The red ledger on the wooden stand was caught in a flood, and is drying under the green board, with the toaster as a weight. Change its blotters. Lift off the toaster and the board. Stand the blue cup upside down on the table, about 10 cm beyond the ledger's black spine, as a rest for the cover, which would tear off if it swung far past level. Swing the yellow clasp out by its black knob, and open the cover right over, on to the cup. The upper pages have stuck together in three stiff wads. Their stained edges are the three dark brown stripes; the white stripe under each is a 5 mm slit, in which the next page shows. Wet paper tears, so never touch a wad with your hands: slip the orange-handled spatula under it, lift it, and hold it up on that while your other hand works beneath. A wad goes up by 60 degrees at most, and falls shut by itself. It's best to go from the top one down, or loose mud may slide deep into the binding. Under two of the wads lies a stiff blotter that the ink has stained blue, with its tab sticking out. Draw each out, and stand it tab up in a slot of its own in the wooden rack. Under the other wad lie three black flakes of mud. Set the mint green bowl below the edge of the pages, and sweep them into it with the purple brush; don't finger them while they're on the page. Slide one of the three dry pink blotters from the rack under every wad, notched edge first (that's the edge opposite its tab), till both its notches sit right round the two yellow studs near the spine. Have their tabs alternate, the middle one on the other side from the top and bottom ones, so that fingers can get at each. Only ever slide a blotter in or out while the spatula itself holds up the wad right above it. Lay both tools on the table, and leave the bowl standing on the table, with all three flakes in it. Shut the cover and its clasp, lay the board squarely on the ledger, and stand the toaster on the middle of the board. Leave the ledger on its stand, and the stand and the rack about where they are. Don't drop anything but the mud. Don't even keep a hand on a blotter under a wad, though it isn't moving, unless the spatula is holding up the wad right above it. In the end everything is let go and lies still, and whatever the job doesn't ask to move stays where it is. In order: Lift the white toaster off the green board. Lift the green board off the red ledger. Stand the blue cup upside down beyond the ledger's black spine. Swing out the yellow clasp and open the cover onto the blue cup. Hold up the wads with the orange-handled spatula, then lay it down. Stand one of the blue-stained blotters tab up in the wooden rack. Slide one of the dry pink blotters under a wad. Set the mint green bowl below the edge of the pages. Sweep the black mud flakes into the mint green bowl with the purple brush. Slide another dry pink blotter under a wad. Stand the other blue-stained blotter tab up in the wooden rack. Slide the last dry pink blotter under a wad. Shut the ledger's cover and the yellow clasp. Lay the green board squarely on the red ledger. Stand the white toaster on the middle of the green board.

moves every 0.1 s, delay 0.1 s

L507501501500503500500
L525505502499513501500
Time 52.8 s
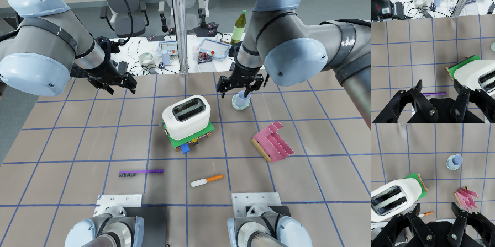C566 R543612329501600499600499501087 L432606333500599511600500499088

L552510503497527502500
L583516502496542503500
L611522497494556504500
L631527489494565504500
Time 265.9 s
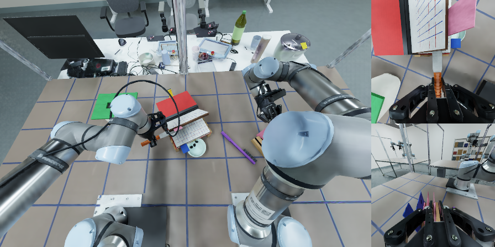C566 R608653312543542420412500453021 L453656299500600500543500410021

R500510500
R501509500
R501508500
R501508500
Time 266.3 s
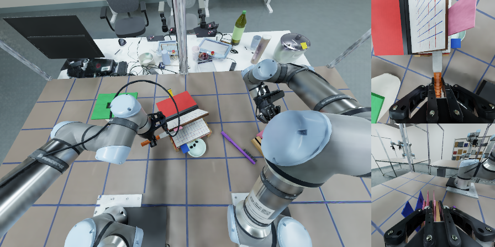C566 R608656312543542420412500453021 L453656299500600500543500410021

R501507500
R501507500
R501506500
R501505500
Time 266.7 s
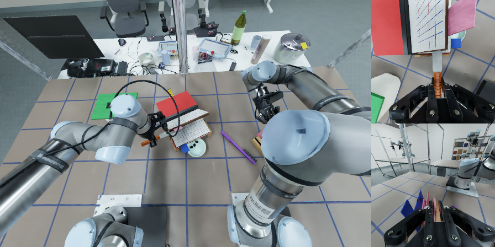C566 R608657312543542420412500453021 L453656299500600500543500410021

R501505500
R501505500
R500505499
R500505499
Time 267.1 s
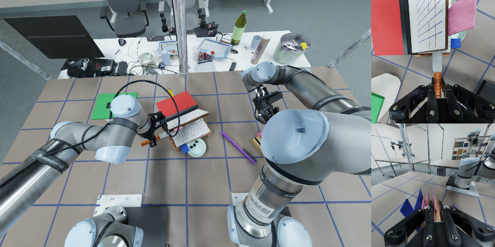C566 R608658313543542420412500453021 L453656299500600500543500410021

R500505499
R501505500
R501505500
R501505500
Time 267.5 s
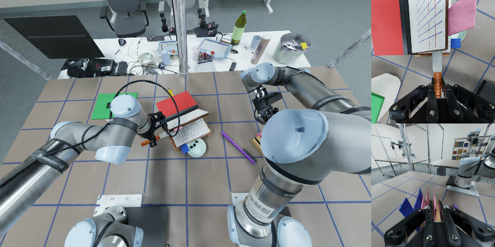C566 R608660312543542420412500453021 L453656299500600500543500410021

R501504500
R501503500
hold
hold
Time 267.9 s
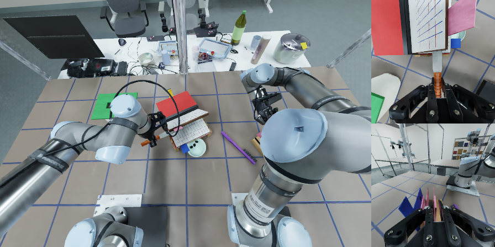C566 R608660312543542420412500453021 L453656299500600500543500410021

hold
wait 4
R500499500500500500478
R499499500500500501478
R499499500500500501478
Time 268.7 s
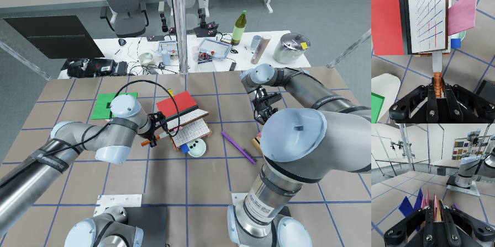C566 R608661312543542420412500453021 L453656299500600500543500410021

hold
R499500500500500500493
hold
hold
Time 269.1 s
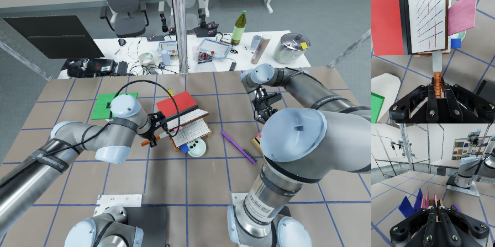C566 R608661312543542420412500453003 L453656299500600500543500410021

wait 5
R500479501
R500459502
R499440505
R497428508
R495421510
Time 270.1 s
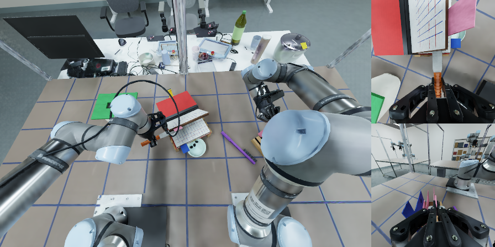C566 R607653313543541420412500453003 L453656299500600500543500410021

R494419511
R493417512
R493417512
R493416512
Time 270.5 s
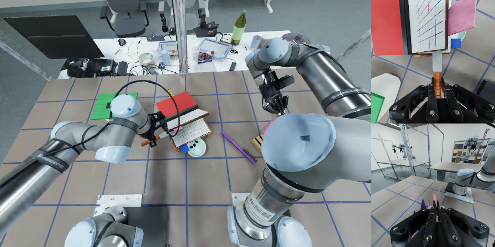C566 R606634316543541420412500453003 L453656299500600500543500410021

R493416512
R495437509
R496458506
R498477503
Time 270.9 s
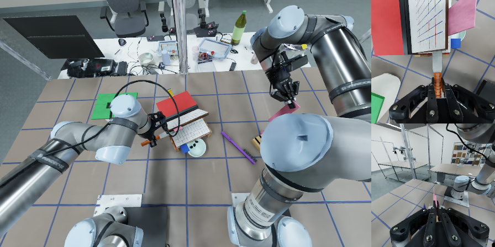C566 R605615319543542420412500453003 L453656299500600500543500410021

R499489502
R499495501
hold
hold
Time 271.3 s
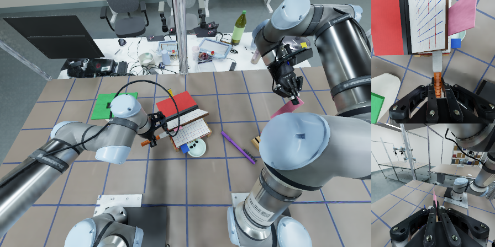C566 R604610319543542420412500453003 L453656299500600500543500410021

hold
R500502500
R501502500
R501502500
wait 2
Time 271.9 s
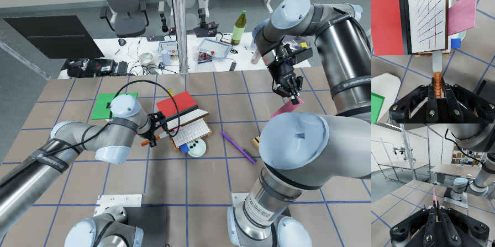C566 R604611319543542420412500453003 L453656299500600500543500410021

hold
R499501497500501501497
R495504490500504503497
R488509479500509506497
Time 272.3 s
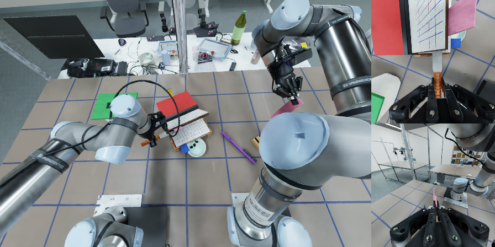C566 R604611319542542420412500453003 L453656299500600500543500410021

R478514466499515510497
R468520454499521514497
R456526444499527518497
R444530437499532522497
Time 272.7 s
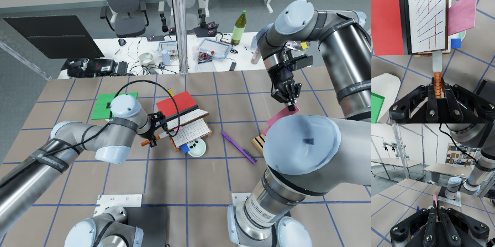C566 R600615312530544415407493463003 L453656299500600500543500410021

R432534434500537525497
R422536435502541527497
R413537439504544529497
R406537446506547530497
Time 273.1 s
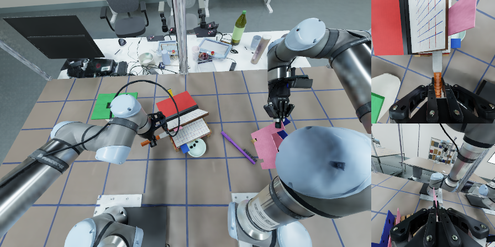C566 R585623296496546411404474491003 L453656299500600500543500410021

R402536456507548530497
R402534466509549530497
R405532477511549529497
R411530487512549527497
